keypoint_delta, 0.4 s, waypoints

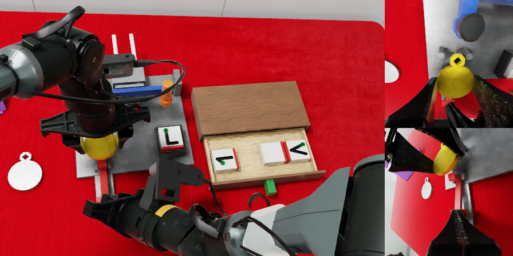R -53 650 211, -61 64 47, 75 65 10, 0. L -75 629 306, 2 100 -6, 97 0 22, 55. Camera 690, 11 87 48, 99 -13 0

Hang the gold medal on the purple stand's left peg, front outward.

R518439502479463509472469507 L483451483507492518552502484
